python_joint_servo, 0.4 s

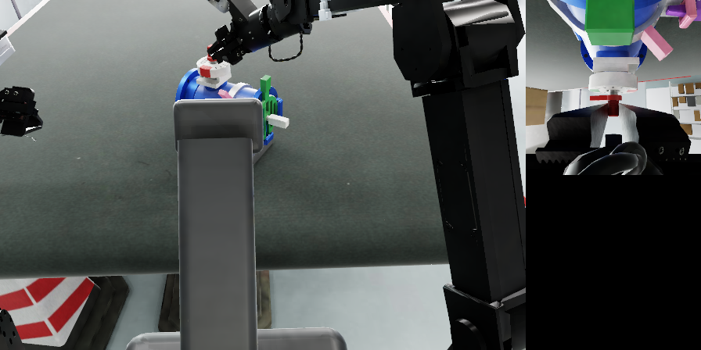R joints 21 122 102 -14 -31 -22, 519 50 206, 45 74 -50, -86 52 -1, 13. L joints 24 71 55 -40 23 31, 314 312 201, 63 -16 -76, 26 97 1, 59. Camera -163 -18 507, 75 -2 -66, -3 -100 -1
right.servo_j([0.372, 2.138, 1.785, -0.247, -0.549, -0.380])
right.gripper.move(0.013)
left.servo_j([0.411, 1.237, 0.964, -0.702, 0.404, 0.548])
left.gripper.move(0.059)

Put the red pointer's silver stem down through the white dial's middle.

right.servo_j([0.371, 2.146, 1.761, -0.214, -0.556, -0.379])
right.gripper.move(0.000)
left.gripper.move(0.060)
